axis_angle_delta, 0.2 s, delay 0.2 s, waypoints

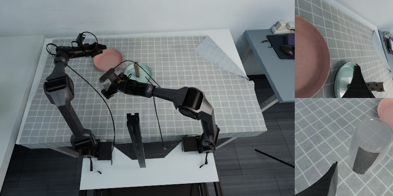R 283 182 171, 49 55 -67, 75 -66 0, 99. L 515 241 192, 50 -74 -45, -20 -60 77, 49. Camera -196 -7 937, 46 0 -89, -4 -100 -2

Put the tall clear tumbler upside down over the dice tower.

right position: 3.1 1.9 -2.0; rotation: 0.39 0.30 -0.87 1.1; gripper: 10.0
left position: 0.1 0.0 0.1; rotation: -0.86 0.45 -0.24 0.6; gripper: 5.0
